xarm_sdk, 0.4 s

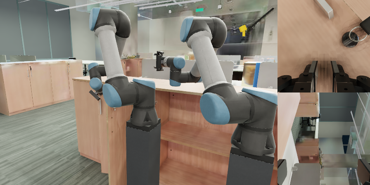R 478 430 603, 49 87 0, 0 0 100, 85. L 282 775 345, 80 42 -43, -11 80 59, 17. Camera -803 -215 678, 83 51 -22, 53 -85 0
right.set_servo_cartesian([478.0, 430.3, 602.8, 90.2, 0.0, 150.4])
right.set_gripper_position(847)
left.set_servo_cartesian([281.6, 775.2, 344.9, 126.4, 43.3, 144.9])
left.set_gripper_position(167)

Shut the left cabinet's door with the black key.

right.set_servo_cartesian([478.0, 430.4, 602.7, 90.3, 0.0, 150.4])
right.set_gripper_position(848)
left.set_servo_cartesian([306.1, 783.6, 339.0, 114.0, 37.5, 130.7])
